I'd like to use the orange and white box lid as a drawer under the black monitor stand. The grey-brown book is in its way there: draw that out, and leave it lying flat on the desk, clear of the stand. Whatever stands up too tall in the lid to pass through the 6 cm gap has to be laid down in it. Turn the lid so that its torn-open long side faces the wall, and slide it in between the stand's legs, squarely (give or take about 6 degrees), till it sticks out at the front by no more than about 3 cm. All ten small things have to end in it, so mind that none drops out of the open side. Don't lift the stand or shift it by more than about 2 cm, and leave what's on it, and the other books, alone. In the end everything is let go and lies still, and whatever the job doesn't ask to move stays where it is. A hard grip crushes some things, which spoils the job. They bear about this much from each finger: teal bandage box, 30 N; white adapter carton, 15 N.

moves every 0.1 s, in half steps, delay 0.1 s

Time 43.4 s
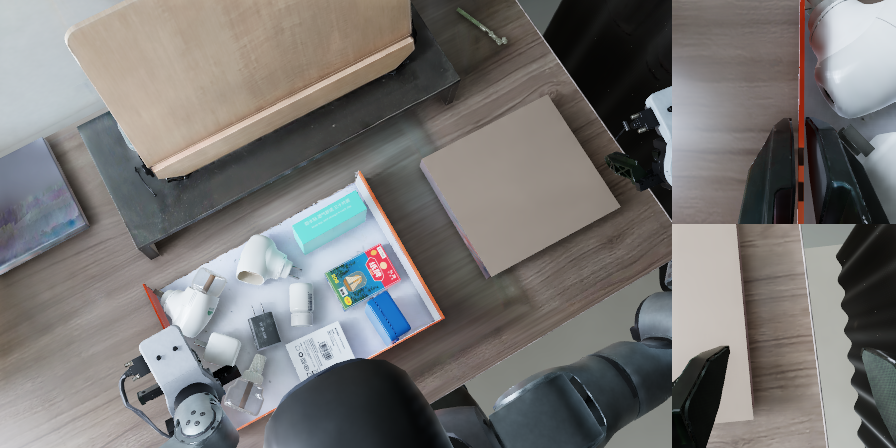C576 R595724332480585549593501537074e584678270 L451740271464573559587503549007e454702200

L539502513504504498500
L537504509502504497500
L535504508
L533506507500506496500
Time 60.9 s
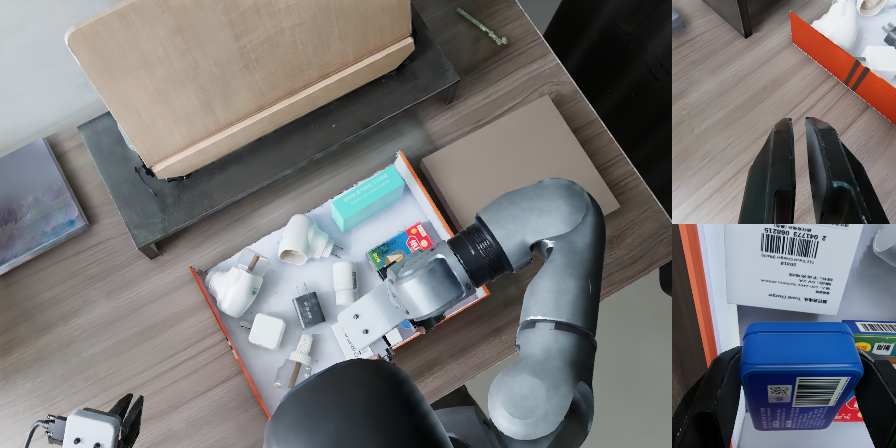C576 R524737284505600503450500587056e552671294 L444716254522557579597499474007e455679177

R502498501501500498514
R498498499500500500506
R498498496
R500500493
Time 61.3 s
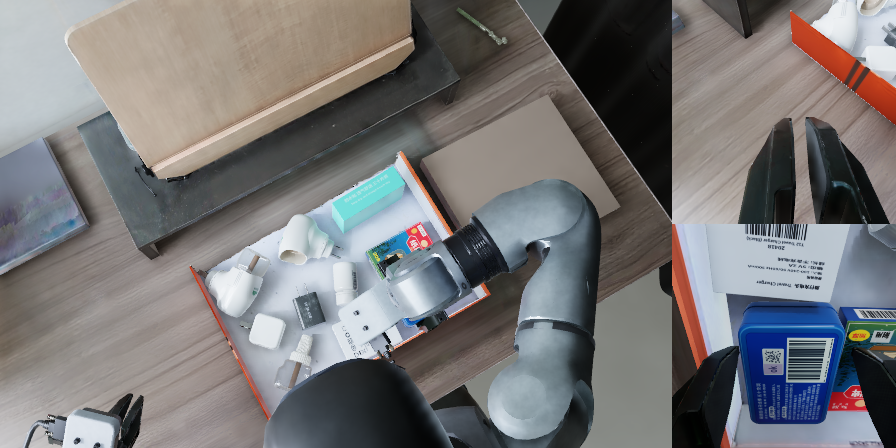C576 R524737285506600505451499587063e552672294 L444716254522557579597499474007e455679177

R499500494
R499500494
hold
R499488497
R499476497
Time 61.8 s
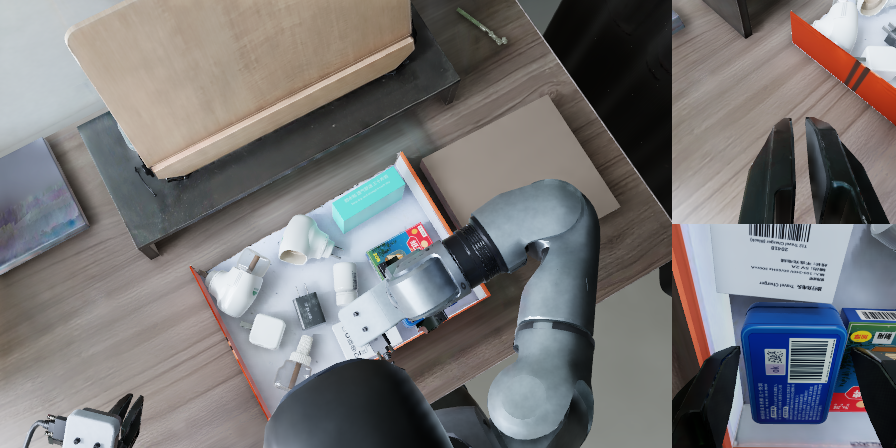C576 R524737284506600504451500587062e551671295 L444716254522557579597499474007e455679177

R500468500
R500464504e497460505
R498464506e497452505
R502474501
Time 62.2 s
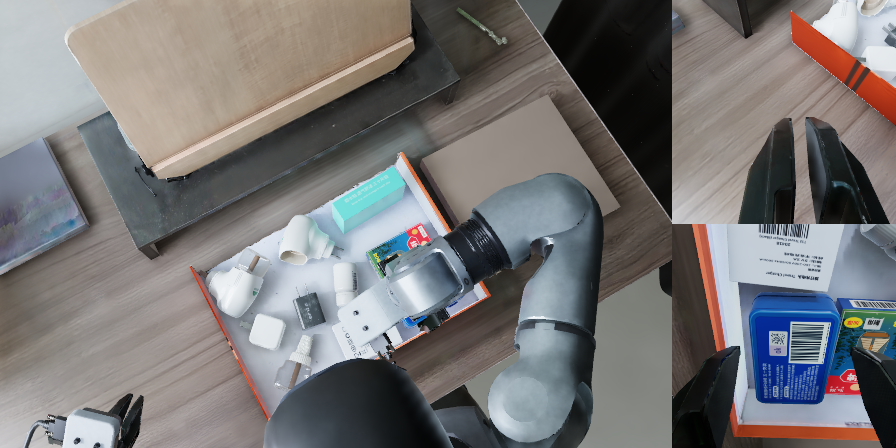C576 R524730284505600504450499586062e551668295 L444716254522557579597499474007e455679177

R505490496
hold
R498498506
R497498508
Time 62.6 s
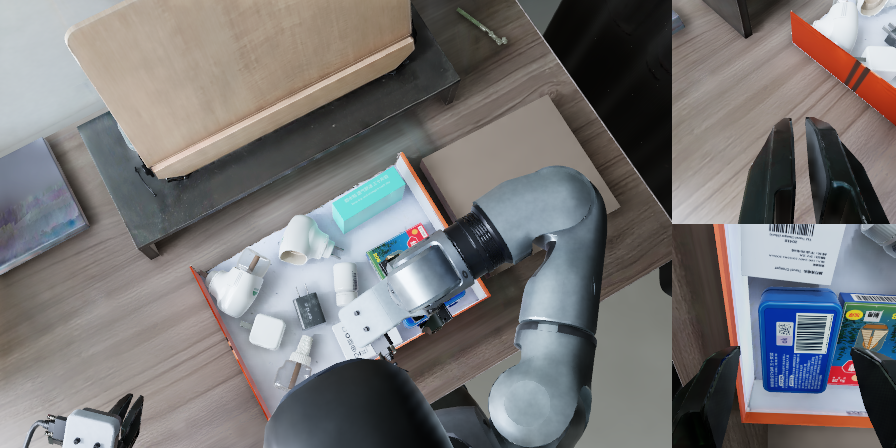C576 R525729283507600502450502587062e551664295 L444716254522557579597499474007e455679177

R497498508
R498500506
R498500506
R498500503
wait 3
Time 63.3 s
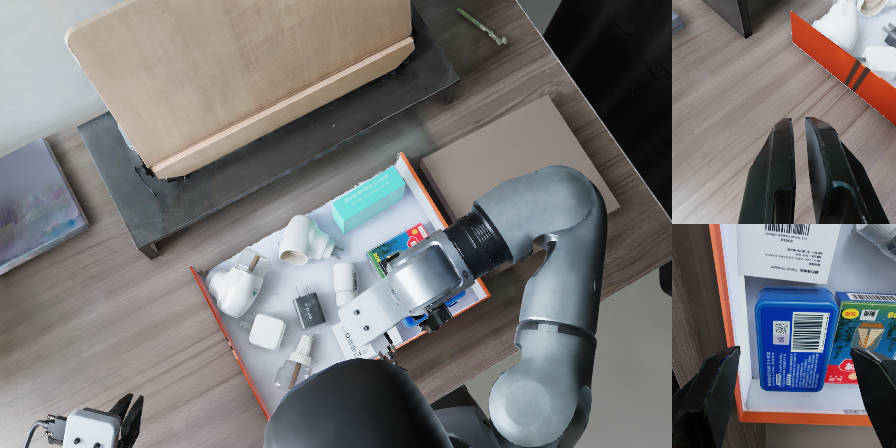C576 R524729283506600503450501587062e551664295 L444716254522557579597499474007e455679177

hold
R495492508499500502494
R492484516499500502494
R490478522501500503492
R492478521499498502495
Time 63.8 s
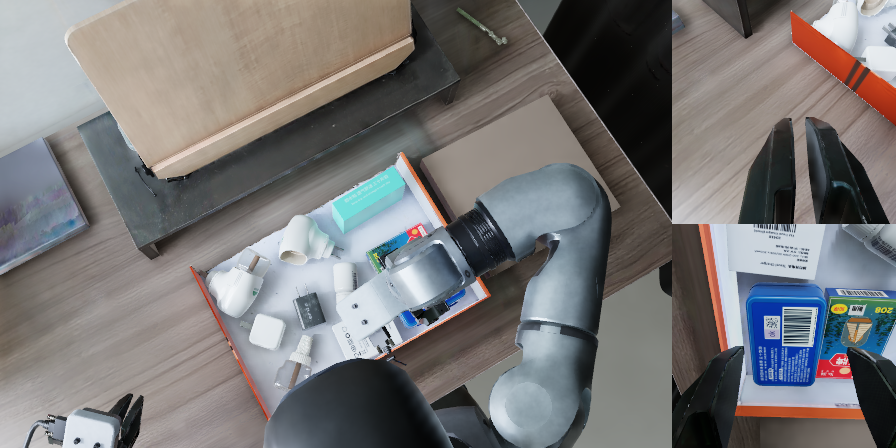C576 R523727286505600503450500587056e551660295 L444716254522557579597499474007e455679177

R492478521e500458496
R489480521e500458496
R494488513
R496496517494502501500
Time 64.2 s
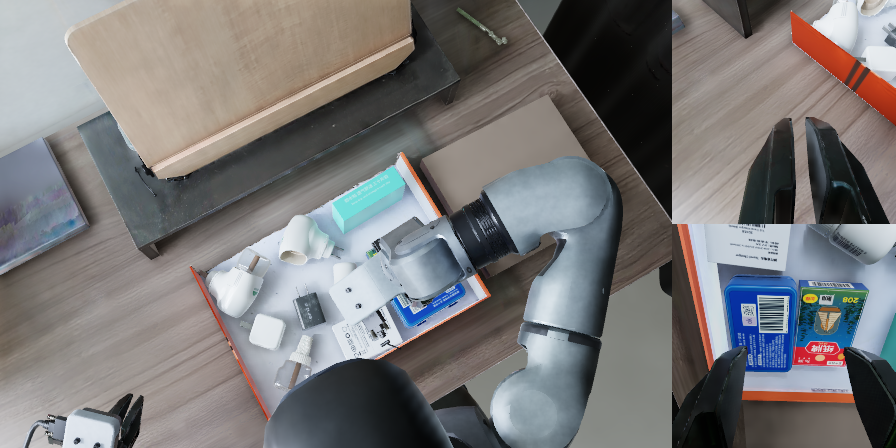C576 R521723289505600503449500586054e551655295 L444716254522557579597499474007e455679177

R493498526497502505500
R487496535497500508500
R486496534498498506500
R485496535498498506500
